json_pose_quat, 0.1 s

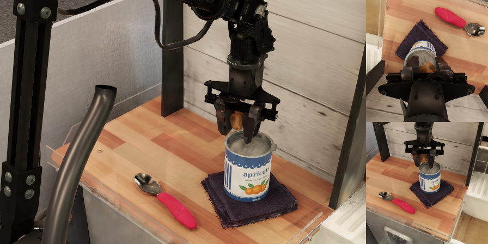R 330 35 120, -1 -1 -100, -33 94 0, 24. Camera -148 -392 549, 56 62 -55, 75 -67 0
{"arm": {"position": [0.330, 0.035, 0.120], "rotation": [0.005, 0.169, -0.986, 0.003], "gripper": 0.024}}

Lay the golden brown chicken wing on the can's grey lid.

{"arm": {"position": [0.326, 0.015, 0.109], "rotation": [0.006, 0.161, -0.987, 0.004], "gripper": 0.018}}
